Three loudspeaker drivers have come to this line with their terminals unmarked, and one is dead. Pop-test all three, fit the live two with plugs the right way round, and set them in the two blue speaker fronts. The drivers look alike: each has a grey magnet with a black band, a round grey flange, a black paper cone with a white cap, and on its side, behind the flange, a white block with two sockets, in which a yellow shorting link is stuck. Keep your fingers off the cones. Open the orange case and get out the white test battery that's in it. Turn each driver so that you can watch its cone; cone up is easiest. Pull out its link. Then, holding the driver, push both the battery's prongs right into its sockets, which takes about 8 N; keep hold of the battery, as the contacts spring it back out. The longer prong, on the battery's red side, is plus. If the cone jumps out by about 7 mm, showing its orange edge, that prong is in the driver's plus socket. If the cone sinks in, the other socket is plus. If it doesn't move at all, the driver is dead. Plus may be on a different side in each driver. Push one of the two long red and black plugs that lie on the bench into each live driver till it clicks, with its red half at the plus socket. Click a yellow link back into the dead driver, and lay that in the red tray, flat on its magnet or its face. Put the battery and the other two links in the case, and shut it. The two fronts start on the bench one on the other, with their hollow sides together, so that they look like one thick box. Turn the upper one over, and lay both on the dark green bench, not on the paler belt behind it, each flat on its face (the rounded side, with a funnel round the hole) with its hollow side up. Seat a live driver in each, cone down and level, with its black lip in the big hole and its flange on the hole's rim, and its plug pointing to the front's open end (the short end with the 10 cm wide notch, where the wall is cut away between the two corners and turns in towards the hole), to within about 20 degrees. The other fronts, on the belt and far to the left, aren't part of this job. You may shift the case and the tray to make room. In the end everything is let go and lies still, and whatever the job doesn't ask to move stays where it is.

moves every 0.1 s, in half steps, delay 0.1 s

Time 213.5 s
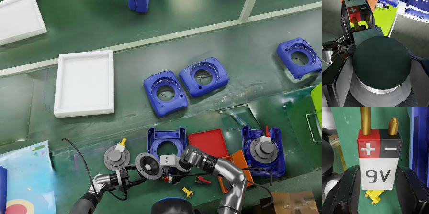C565 R511765290460582460500544590031e560713284 L486754297595514527470526592052e433721251

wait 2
R498498501
R495494505
R490492506
R486492505
R484490506
R482490506
R480488505502498501490 L501502498498502499490
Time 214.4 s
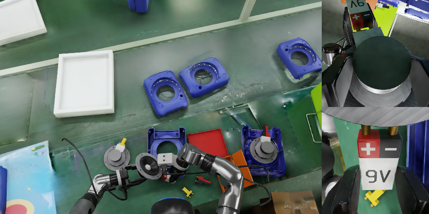C565 R508763292460582460500544590031e557712285 L486754297595514527470526592052e433720251

R480488505501498502490 L503504495
R482488506501498504490 L506504493498504499490
R478486505502496507490 L509506490496506499490e501494511
R478484505504496507490 L509506488496506499490e501494511
R476484504504496507490 L510508486494506498490
